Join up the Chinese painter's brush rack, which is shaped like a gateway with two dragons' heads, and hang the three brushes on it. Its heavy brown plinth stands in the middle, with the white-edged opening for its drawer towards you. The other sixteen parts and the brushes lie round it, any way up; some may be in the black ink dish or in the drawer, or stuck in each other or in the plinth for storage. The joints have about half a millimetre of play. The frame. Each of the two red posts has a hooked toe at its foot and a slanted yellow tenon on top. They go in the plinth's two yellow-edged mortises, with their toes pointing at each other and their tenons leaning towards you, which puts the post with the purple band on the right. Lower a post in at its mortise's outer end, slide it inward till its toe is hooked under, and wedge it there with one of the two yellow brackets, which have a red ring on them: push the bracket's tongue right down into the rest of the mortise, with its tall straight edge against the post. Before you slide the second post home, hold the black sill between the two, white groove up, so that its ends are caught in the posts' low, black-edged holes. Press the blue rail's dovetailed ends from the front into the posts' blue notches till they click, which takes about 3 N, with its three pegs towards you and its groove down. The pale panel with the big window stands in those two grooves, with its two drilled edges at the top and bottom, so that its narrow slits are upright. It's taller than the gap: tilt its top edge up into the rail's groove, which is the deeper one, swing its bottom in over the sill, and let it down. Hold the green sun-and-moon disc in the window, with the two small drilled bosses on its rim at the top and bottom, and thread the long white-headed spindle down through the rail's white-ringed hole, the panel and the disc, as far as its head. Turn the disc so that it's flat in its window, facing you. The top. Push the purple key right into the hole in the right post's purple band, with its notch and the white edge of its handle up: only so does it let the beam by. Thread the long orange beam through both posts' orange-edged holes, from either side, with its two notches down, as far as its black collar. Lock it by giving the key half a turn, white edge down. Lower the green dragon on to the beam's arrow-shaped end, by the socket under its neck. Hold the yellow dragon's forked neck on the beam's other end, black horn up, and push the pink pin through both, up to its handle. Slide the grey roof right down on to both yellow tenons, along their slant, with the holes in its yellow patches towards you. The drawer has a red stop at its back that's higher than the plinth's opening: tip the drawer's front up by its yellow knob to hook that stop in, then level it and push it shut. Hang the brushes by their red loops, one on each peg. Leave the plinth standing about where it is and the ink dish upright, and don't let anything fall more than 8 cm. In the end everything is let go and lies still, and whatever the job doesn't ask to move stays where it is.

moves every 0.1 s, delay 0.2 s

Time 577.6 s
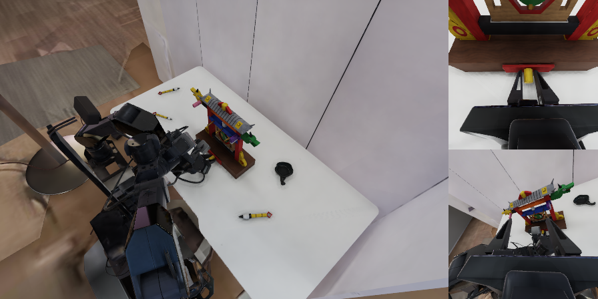C555 R477643362552525582564552444069 L488722393564553556566500425025

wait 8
R503501496498501503500 L490494492
R507502493496501506500 L480489483
R507499494497501505500 L480489481
R513507491494501508460 L489492484
R518518488490501512460 L494497493
R525522485488503513473 L495499498
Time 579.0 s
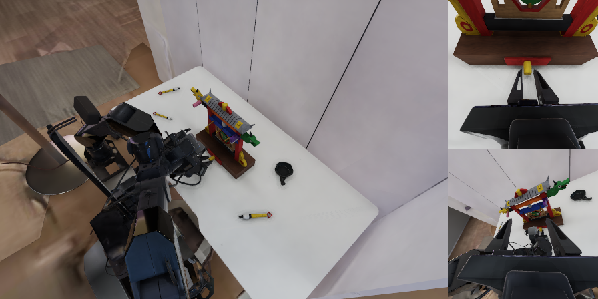C555 R479646359549535580560553440057 L484720389564553555566499425025

R526522485489504513493 L495499498
R527525486488504513500 L496499498
R526527487488504513500 L496499498
R519516492492503508500 L497498497
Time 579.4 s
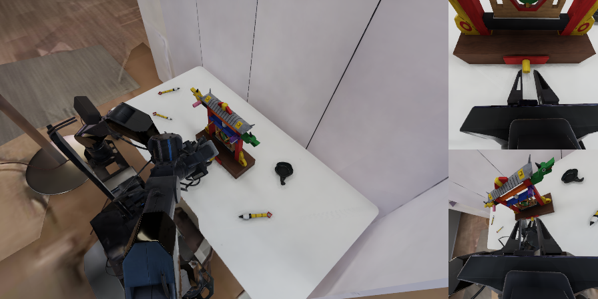C555 R488656354542557571548552430031 L483720389564553556566499425025

R518518492492503508500 L498499498
R520523490490502512500 L499499498
R517518491492503508500
R519518492492503508500
